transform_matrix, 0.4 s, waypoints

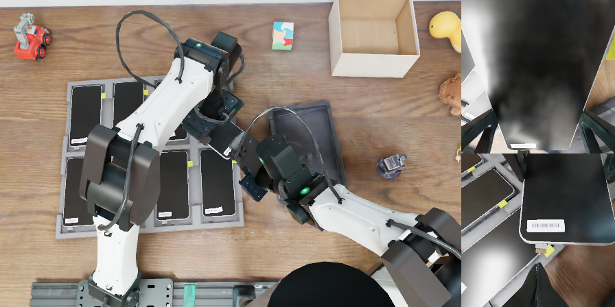R 275 3 66, 44 55 -70, 76 -64 -2, 0. L 353 60 91, -9 -6 -99, 76 -65 -3, 76. Camera 18 15 885, 33 1 -94, 0 -100 -2
right matrix: 0.467 0.764 0.445 0.275 0.528 -0.645 0.553 0.003 0.709 -0.023 -0.705 0.066; gripper: 0.000
left matrix: 0.643 0.761 -0.090 0.353 0.759 -0.648 -0.062 0.060 -0.105 -0.029 -0.994 0.091; gripper: 0.076

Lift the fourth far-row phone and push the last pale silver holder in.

right matrix: 0.454 0.764 0.458 0.285 0.515 -0.645 0.565 0.015 0.727 -0.020 -0.686 0.077
left matrix: 0.642 0.761 -0.091 0.353 0.759 -0.648 -0.061 0.060 -0.105 -0.030 -0.994 0.091; gripper: 0.060
